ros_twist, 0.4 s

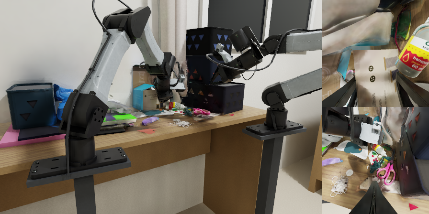R 207 -196 156, 79 31 -53, 37 -93 1, 0. L 443 -87 69, 75 -31 -59, -62 -2 -78, 57. Camera -485 322 251, 89 -38 -23, -40 -92 0

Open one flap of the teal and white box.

right_twist: {linear: {x: 0.000, y: 0.000, z: 0.000}, angular: {x: 0.00, y: 0.00, z: 0.00}}
right_gripper: {position: 0.000}
left_twist: {linear: {x: 0.012, y: -0.037, z: 0.038}, angular: {x: -0.09, y: -0.06, z: -0.02}}
left_gripper: {position: 0.056}
